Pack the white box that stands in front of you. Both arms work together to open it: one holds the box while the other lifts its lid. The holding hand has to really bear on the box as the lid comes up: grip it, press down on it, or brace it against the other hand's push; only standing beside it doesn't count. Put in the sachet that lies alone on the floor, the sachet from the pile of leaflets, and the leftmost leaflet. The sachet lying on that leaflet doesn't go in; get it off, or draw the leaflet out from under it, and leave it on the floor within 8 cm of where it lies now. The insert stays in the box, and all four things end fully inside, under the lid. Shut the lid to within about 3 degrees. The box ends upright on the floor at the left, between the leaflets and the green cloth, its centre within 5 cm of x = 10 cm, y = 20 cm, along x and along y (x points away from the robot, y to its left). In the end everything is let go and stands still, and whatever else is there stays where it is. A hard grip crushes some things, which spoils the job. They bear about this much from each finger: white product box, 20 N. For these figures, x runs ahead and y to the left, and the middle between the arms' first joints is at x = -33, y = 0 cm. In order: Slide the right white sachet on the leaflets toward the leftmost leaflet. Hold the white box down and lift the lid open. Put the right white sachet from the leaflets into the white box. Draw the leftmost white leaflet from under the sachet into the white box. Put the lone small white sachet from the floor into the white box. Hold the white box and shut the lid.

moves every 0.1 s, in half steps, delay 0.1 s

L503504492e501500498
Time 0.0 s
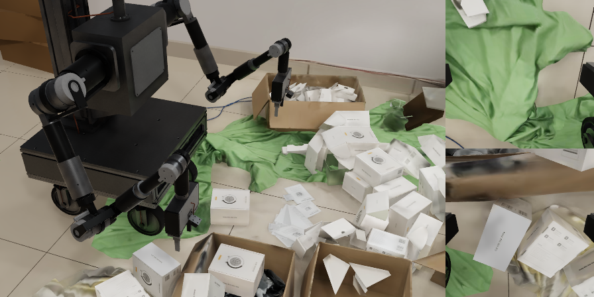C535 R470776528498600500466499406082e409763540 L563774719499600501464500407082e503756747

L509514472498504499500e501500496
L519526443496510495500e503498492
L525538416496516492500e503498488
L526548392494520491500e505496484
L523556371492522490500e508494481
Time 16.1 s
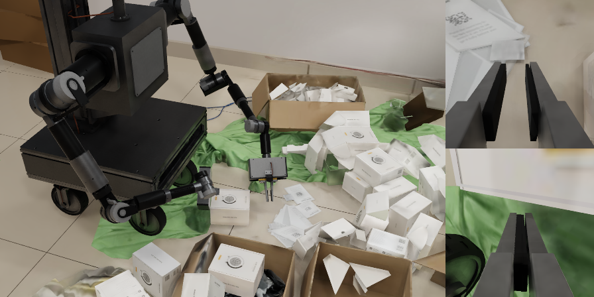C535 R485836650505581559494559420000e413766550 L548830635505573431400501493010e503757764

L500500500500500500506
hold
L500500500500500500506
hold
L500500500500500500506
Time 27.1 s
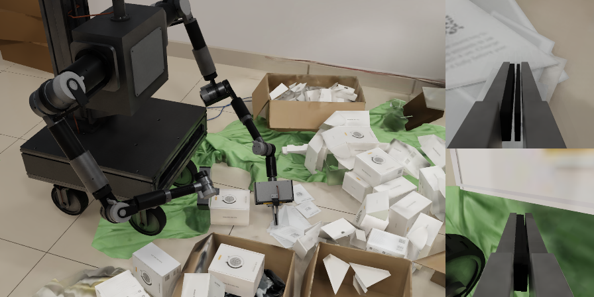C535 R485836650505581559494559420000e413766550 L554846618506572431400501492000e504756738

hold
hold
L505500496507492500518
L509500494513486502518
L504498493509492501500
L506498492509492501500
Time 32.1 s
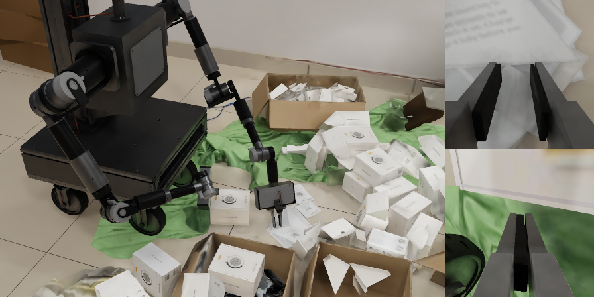C535 R485836650505581559494559420000e413766550 L555849619510593464403501475018e509747720

L497500505503504502500
hold
L499500502
L498500503503502499500
L497500505
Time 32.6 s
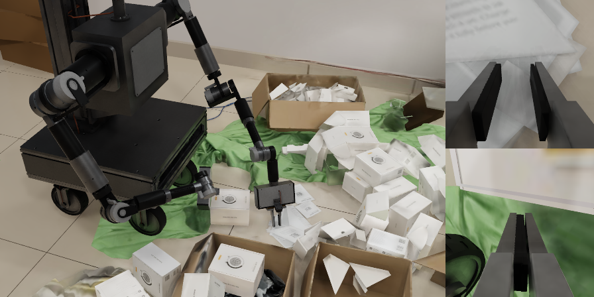C535 R485836650505581559494559420000e413766550 L554849620509594466403501477018e510746720

L498500503502502501500
L497502505
L498500503503500499500
L498500506504502501500
L498500503
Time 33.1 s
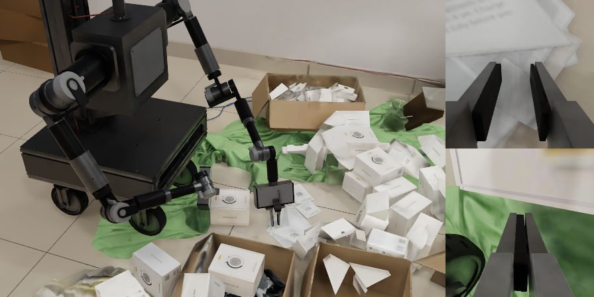C535 R485836650505581559494559420000e413766550 L554849621508595468402501479018e510746719

L499500502503502499500
L496500502
L496500502502502501500
L498500503
hold
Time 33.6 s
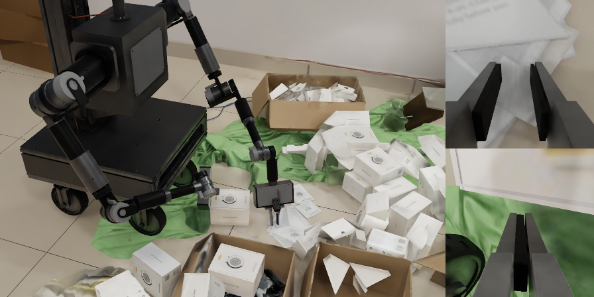C535 R485836650505581559494559420000e413766550 L553849622507595470402501481018e510746719

hold
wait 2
L498502503504500501500
L495502504
L496500502504502501500
L497502505
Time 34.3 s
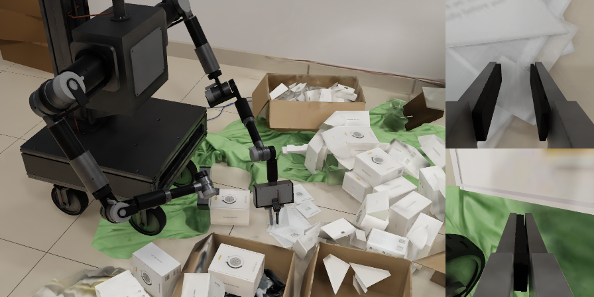C535 R485836650505581559494559420000e413766550 L552849623506596473402501481018e510745718

hold
L498500503502502501500
L498500503504502501500
L496500502
L496500502502502501500
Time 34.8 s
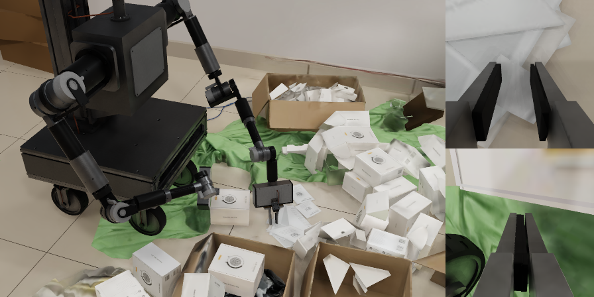C535 R485836650505581559494559420000e413766550 L552849623505597475402501482018e510744717

L498500503504502501500
L497498501
L498500503502500501500
L497500505503500502500
hold
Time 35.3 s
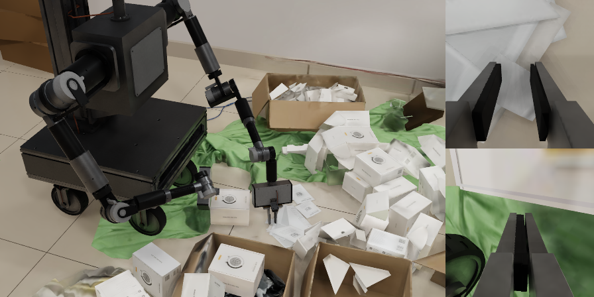C535 R485836650505581559494559420000e413766550 L551849625504597478401501483018e510744716

hold
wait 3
L494502508506504499500
L488502514509504501500
L491502511506502502500
L493502510506502502500
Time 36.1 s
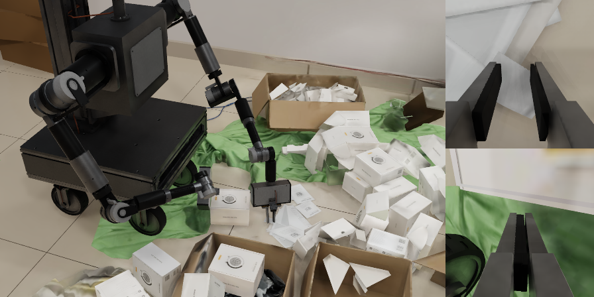C535 R485836650505581559494559420000e413766550 L549849627503598482401501485018e511743715

L492502512507504500500
L491500511507504500500
L493500507
L496500507502502501500
L496502509503504499500
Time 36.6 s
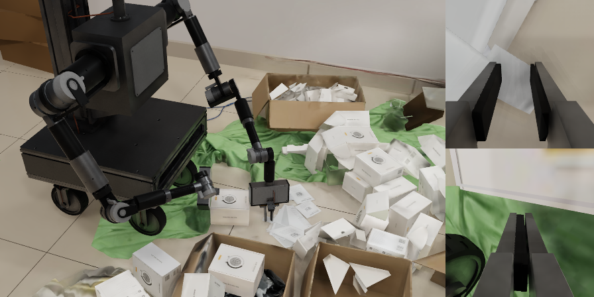C535 R485836650505581559494559420000e413766550 L547850629502599487401501487018e510743714

L496502509
L496500509502502501500
L497500508
L498502506503502499500
L498502506
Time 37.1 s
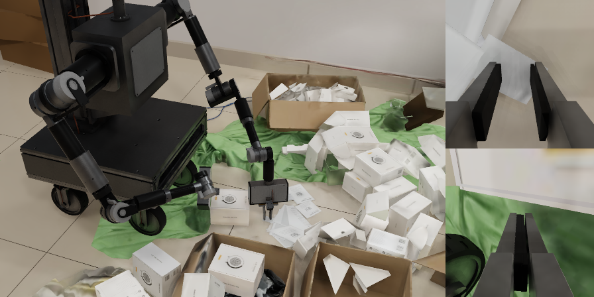C535 R485836650505581559494559420000e413766550 L546850631502599489401501490018e511743716

L498500503500502500500
L499500504500504500500
L498500506
L498500506
L499502504502502501500
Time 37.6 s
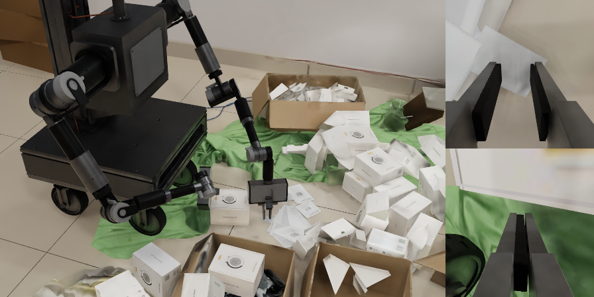C535 R485836650505581559494559420000e413766550 L546850632502599489400501492018e511744717

L501502506
L501500506500502500500e495506504
L499500504
L497500505500502500500
L499500504
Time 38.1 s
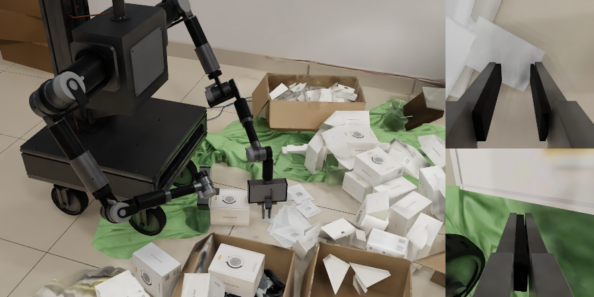C535 R485836650505581559494559420000e413766550 L545850633501600490400501494018e510745717

L499500504502502501500
L499500504502504501500
L499500504e493506503
Le492508502
hold
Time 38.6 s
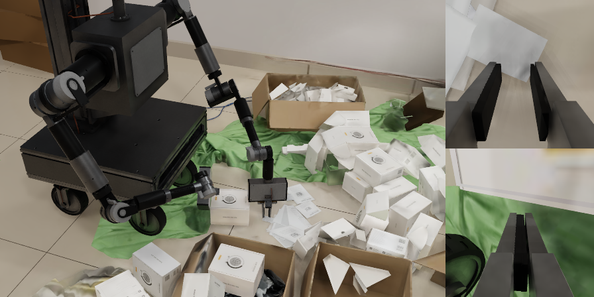C535 R485836650505581559494559420000e413766550 L546850635501600491400501496018e510745718

hold
hold
L502496489496506499490
L504492479491510499490
L507494476488510500500
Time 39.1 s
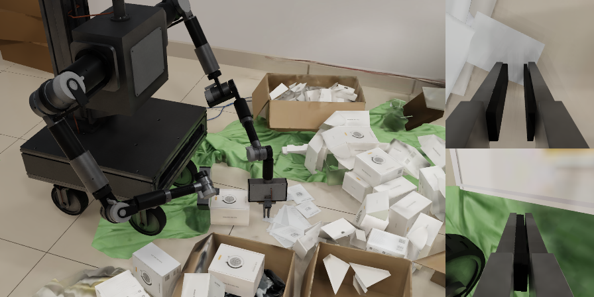C535 R485836650505581559494559420000e413766550 L545849632501599488400501501007e510745718

L508498477488510500500
Re500500500 L505500489496506499500e501498498
L501504498
L500508500
L499506502
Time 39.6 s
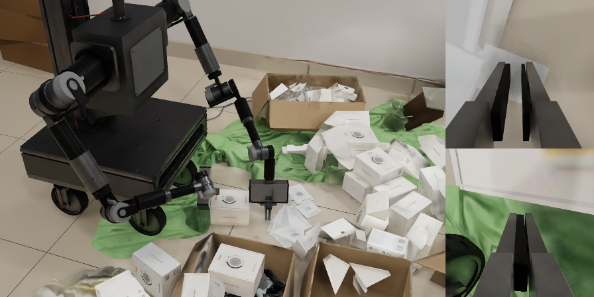C535 R485836650505581559494559420000e413766550 L547850630500599483400501505007e510745718

hold
L496500509504500501500
L491502518510500499500
L492502512507500500500
L495500511504502501500
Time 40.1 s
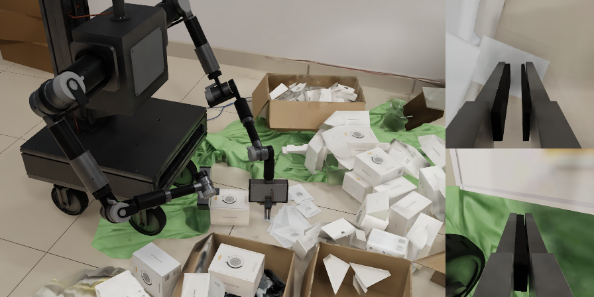C535 R485836650505581559494559420000e413766550 L546850632501599487400501505007e510745718

L496500517503504499500
L499500516503506499500
L499502516504506501500
L498500513e488512504
L499500509503502499500e479518503
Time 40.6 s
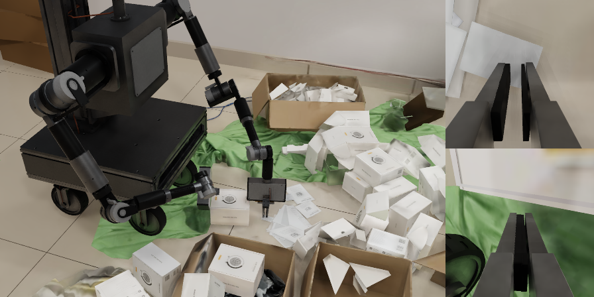C535 R485836650505581559494559420000e413766550 L545850636500600491401501510007e510746720

L497502508500504500500
L497500508
L501500510500504500500
L502500508
L502500508500504500500
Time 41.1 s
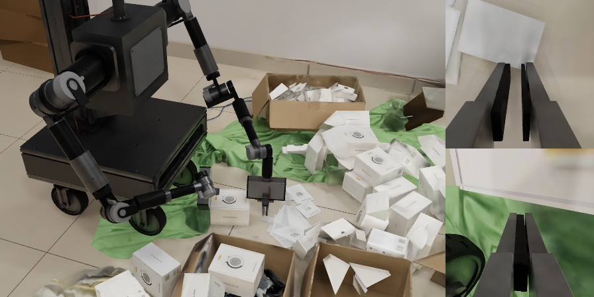C535 R485836650505581559494559420000e413766550 L545850638500600491401501513007e508749721

L500502507e484512502
L501500506500502500500e479514498
L498500503500502500500
L498500503
L499500504500504500500
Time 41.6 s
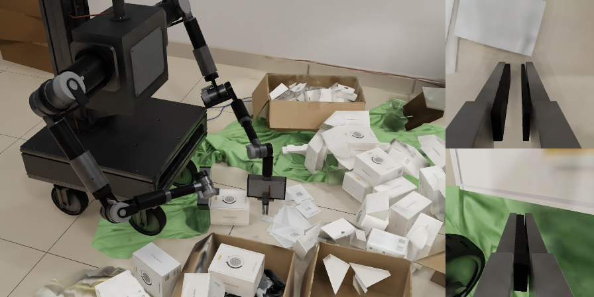C535 R485836650505581559494559420000e413766550 L545850640500600491401501516007e506750723

L499500504
L501500506
L501500506500502500500
L501500506e488508500
L501500506500502500500e487508498
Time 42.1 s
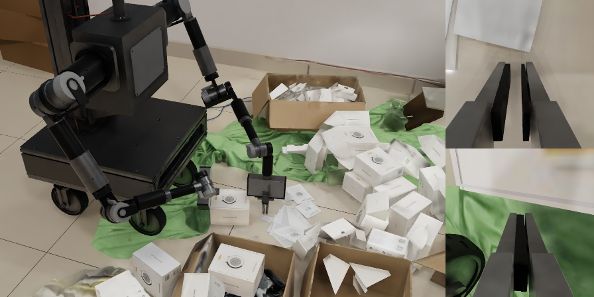C535 R485836650505581559494559420000e413766550 L545850641500600492402501518007e506751724

L498502503
L498500503500502500500
L499500504
hold
hold
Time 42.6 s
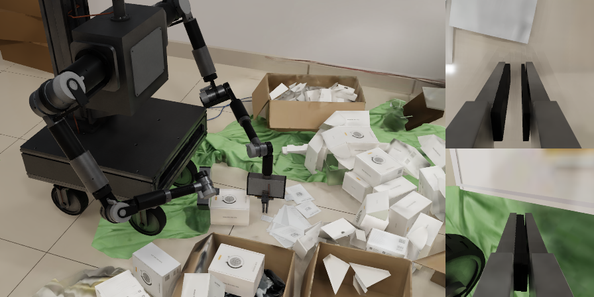C535 R485836650505581559494559420000e413766550 L545850642500600491402501520007e505752725

hold
hold
L502488497496510502505
L502474494492518502505
L503484499496510499500
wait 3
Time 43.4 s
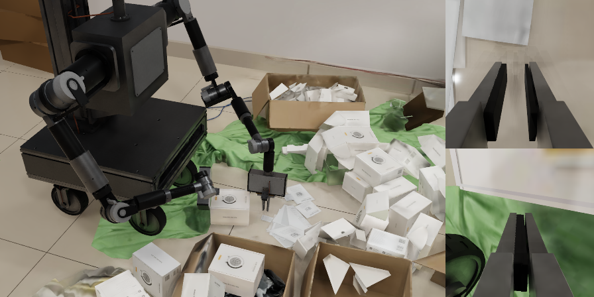C535 R485836650505581559494559420000e413766550 L545847641498599488404502528011e506751726

hold
L497500493499502502500e505496496
L490504479494510506500e514488490
L484506466489520509500e523478484
L485504457485526512500e530470477
L490500453482526510500e533464476
L501496458481522507500e534462477
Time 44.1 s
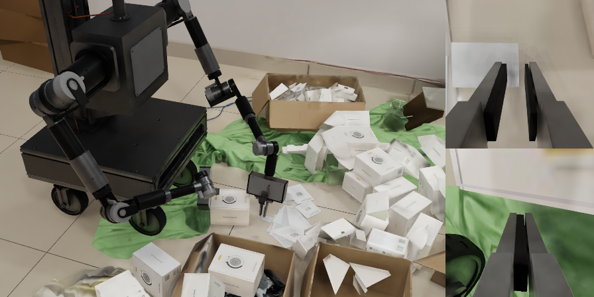C535 R485836650505581559494559420000e413766550 L541849634487597479410497543011e510747724

L510494466485518505500e529464478
L516492472487510501500e522470481
L512494482491506499500e513482492
L505498496e505494496
hold
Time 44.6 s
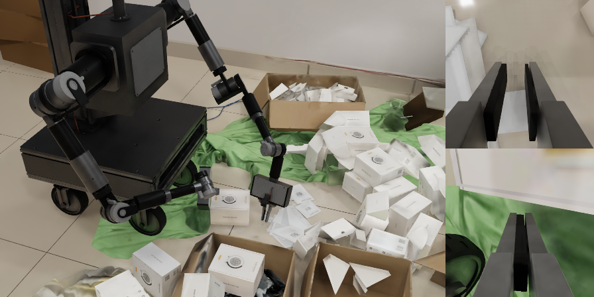C535 R485836650505581559494559420000e413766550 L543847626482594470416501554011e516740719

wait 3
L500502500
L501504498
L499504497
L498504499e478516490
L498504499e473520490
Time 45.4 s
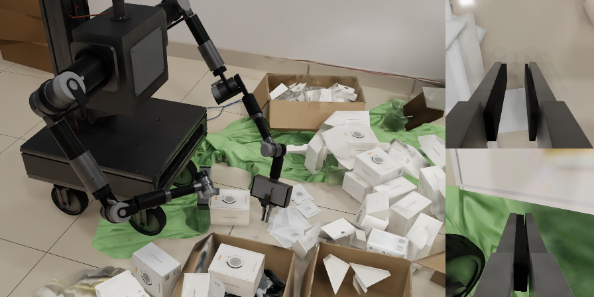C535 R485836650505581559494559420000e413766550 L544848626482594470416501555011e516740718

L494506494
L498504496
L500504500
L499504497
L499504497
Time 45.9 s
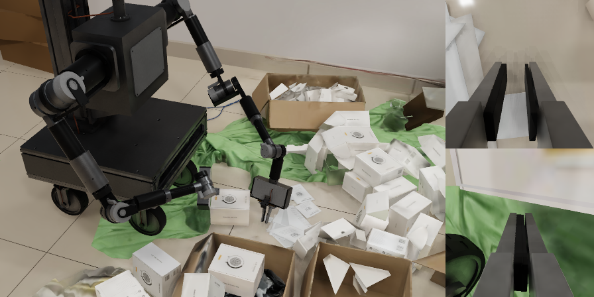C535 R485836650505581559494559420000e413766550 L543849625482594470416501554011e513742717

Le490506493
Le491506496
hold
hold
hold
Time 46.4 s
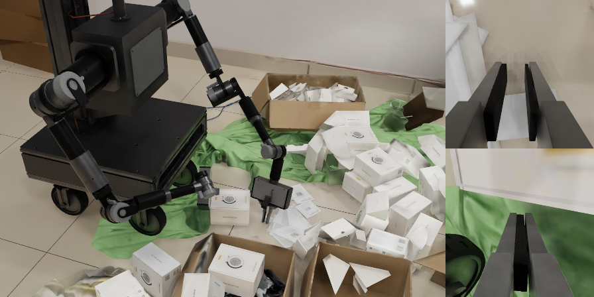C535 R485836650505581559494559420000e413766550 L543849625482594470416501554011e512742716

hold
hold
L500502500
hold
hold
hold
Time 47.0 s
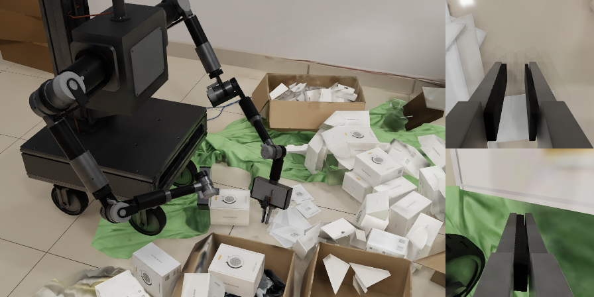C535 R485836650505581559494559420000e413766550 L543850625482594470416501554011e512742716

hold
hold
L500502500
L500504500
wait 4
L504500512500498500500
L507500522500496500500
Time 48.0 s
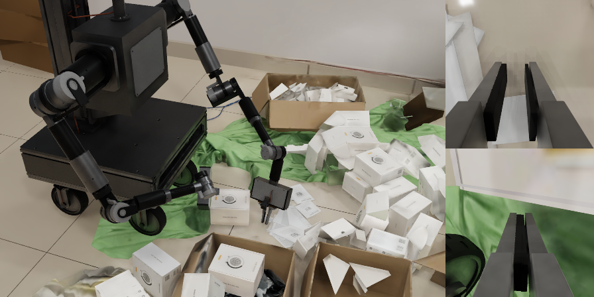C535 R485836650505581559494559420000e413766550 L543849625482593469416502555011e512743716

L506502516
L505502515502496501500
L506500516500494500500
L507502519
L505502518500496500500
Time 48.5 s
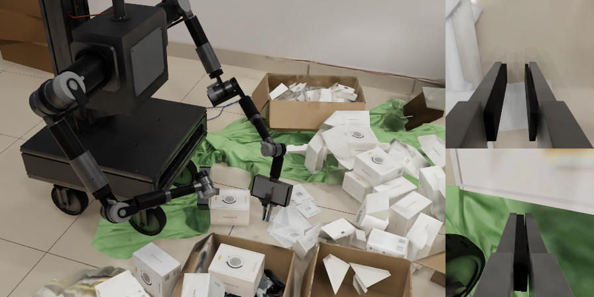C535 R485836650505581559494559420000e413766550 L545850629483593468414502551011e512745721

L505500515
L505502515502496501500
L503502509
L503500507500496500500
L503500509e490514515
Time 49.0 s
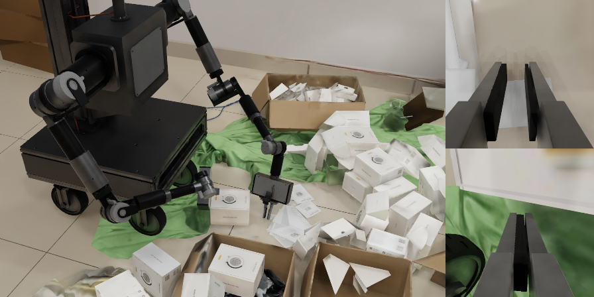C535 R485836650505581559494559420000e413766550 L545850632484593468412501548011e512747725

L502502511500496500500e490512512
L499502509
L501500510500496500500
L502500508
L502502508
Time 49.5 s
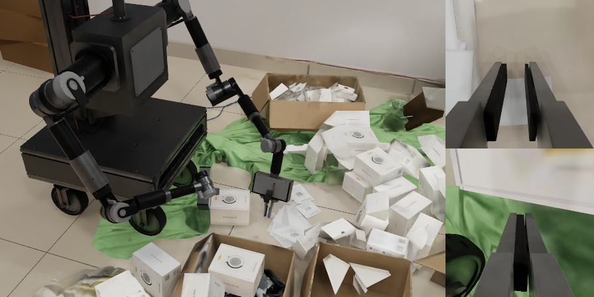C535 R485836650505581559494559420000e413766550 L546850634485593467411501545011e510749728

L501502506500498500500
L501500506
L501500506500496500500
L501502506
L501502506
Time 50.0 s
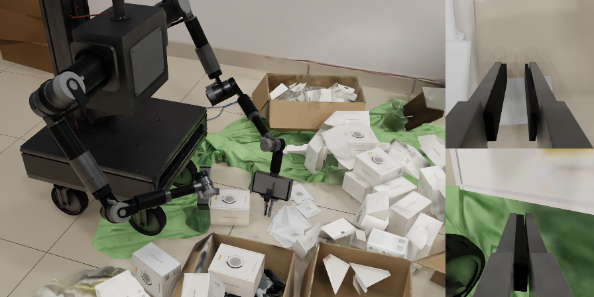C535 R485836650505581559494559420000e413766550 L546850636486593467410501543011e510749730

L501500506
L501500506500498500500
L501502506
L501502506500496500500
L501500506
